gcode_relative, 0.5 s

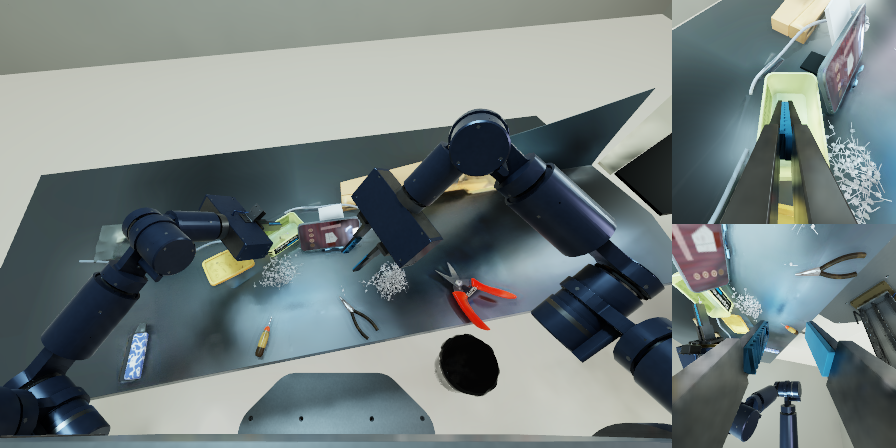R 436 -34 165, -23 54 -81, -87 -49 -7, 35. L 572 147 63, 45 -54 -71, -76 -65 0, 0. Base. Head 0 57. Camera 157 -1 720, 54 0 -84, 0 -100 0

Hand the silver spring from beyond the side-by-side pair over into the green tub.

T1 G91 G1 X0.0 Y0.0 Z0.0 A0.0 B0.0 C0.0 S34.4
T2 G91 G1 X4.7 Y-6.2 Z-27.8
